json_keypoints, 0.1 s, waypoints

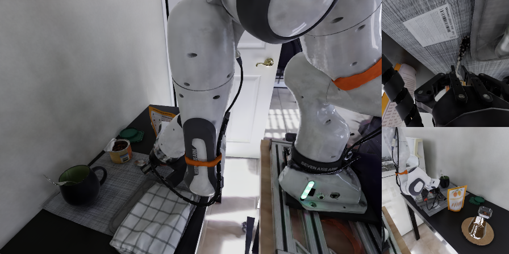R 508 50 23, 57 -23 -79, 36 93 0, 20. Camera 183 508 534, 28 -80 -54, -95 -31 -4
{"arm": {"points": [438.8, 76.6, 117.4, 500.3, 30.8, 23.0, 514.8, 68.3, 22.8]}}

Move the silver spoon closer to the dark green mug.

{"arm": {"points": [438.9, 75.4, 114.0, 500.6, 30.1, 19.5, 515.0, 67.6, 19.4]}}
